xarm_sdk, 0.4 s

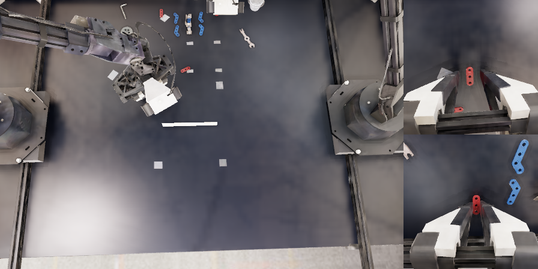R 347 -86 18, 0 4 -100, -1 100 4, 8. L 94 109 12, -1 1 -100, -53 85 1, 26. Camera -232 -22 785, 25 -1 -97, -3 -100 0
right.set_servo_cartesian([347.1, -86.5, 18.1, 177.5, -0.1, -179.4])
right.set_gripper_position(120)
left.set_servo_cartesian([93.9, 108.6, 12.3, 179.4, -0.2, -147.8])
left.set_gripper_position(387)

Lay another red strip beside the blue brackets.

right.set_servo_cartesian([346.7, -86.4, 18.1, 177.2, 0.2, -179.5])
right.set_gripper_position(15)
left.set_gripper_position(396)
